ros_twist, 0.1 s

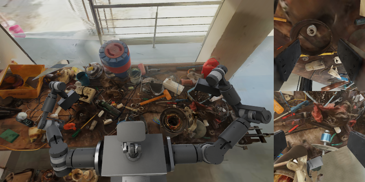R 387 -492 336, 7 -7 -99, -42 -91 4, 86. L 440 494 111, -13 -23 -97, 75 -66 5, 52. Camera -109 -31 1226, 53 1 -85, -3 -100 -3

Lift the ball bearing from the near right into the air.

right_twist: {linear: {x: -0.140, y: -0.299, z: -0.197}, angular: {x: -0.05, y: -0.10, z: -1.24}}
right_gripper: {position: 0.086}
left_twist: {linear: {x: 0.000, y: 0.000, z: 0.000}, angular: {x: 0.00, y: 0.00, z: 0.00}}
left_gripper: {position: 0.052}
